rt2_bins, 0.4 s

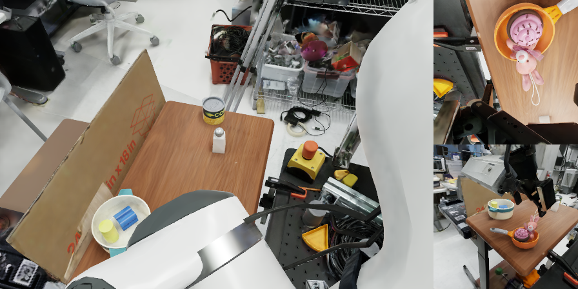R 432 183 123, -1 -49 -87, 100 -3 0, 88. Camera 334 362 683, 22 -60 -77, -94 -35 0

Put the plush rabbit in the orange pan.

0 128 128 128 128 128 128 0
